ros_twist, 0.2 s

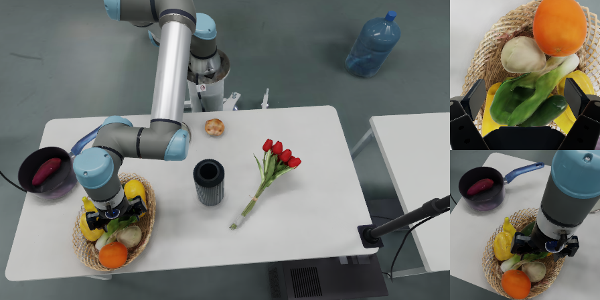R 789 125 133, 17 0 -99, 72 -68 13, 88. Camera 855 470 960, -44 -18 -88, -40 91 1

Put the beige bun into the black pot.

twist: {linear: {x: 0.008, y: 0.001, z: -0.060}, angular: {x: 0.00, y: 0.00, z: 0.00}}
gripper: {position: 0.088}
